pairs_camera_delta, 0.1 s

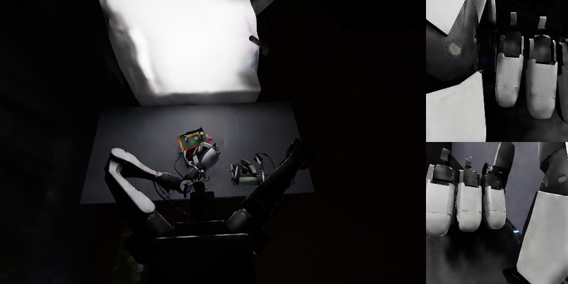R 124 114 1200, -36 -31 88, 89 -39 23, 34, tips 39 104 71, 42 44 77, 24 76 9, 40 74 -4, 55 72 -17. L -61 30 1167, -16 -16 97, 87 -50 6, 4, tips 33 -86 69, 32 -54 71, 19 -71 12, 33 -72 -1, 47 -71 -13. Camera 1194, 1 -48 -88

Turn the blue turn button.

R: position x=+0 y=+0 z=+0 rotation rx=-0.1 ry=-0.1 rz=+0.1 grip=+6 thumb thumb_x=+0 thumb_y=-1 thumb_z=+0 index index_x=+0 index_y=+1 index_z=+0 middle middle_x=+0 middle_y=+0 middle_z=+0 little little_x=+0 little_y=+0 little_z=+0 | L: position x=+13 y=-11 z=+2 rotation rx=-3.2 ry=+5.5 rz=-7.1 grip=-4 thumb thumb_x=+0 thumb_y=+3 thumb_z=-1 index index_x=+0 index_y=-2 index_z=-1 ring ring_x=+0 ring_y=+0 ring_z=+0
